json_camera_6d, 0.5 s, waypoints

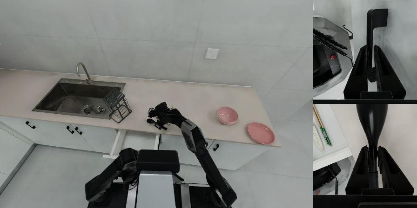R 6 141 969, -37 33 87, 50 -72 49, 11. L -183 462 960, -17 17 97, 10 -98 19, 8. Camera 903, -2 -64 -76
{"right": {"position": [0.006, 0.141, 0.969], "rotation": [-0.784, -0.613, -0.099, 0.499, -0.717, 0.487], "gripper": 0.011}, "left": {"position": [-0.183, 0.462, 0.960], "rotation": [-0.980, -0.127, -0.150, 0.098, -0.977, 0.188], "gripper": 0.008}}

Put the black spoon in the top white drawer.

{"right": {"position": [-0.095, 0.246, 0.947], "rotation": [-0.871, -0.378, -0.314, 0.218, -0.870, 0.443], "gripper": 0.000}, "left": {"position": [-0.183, 0.462, 0.960], "rotation": [-0.980, -0.136, -0.147, 0.105, -0.974, 0.202], "gripper": 0.000}}
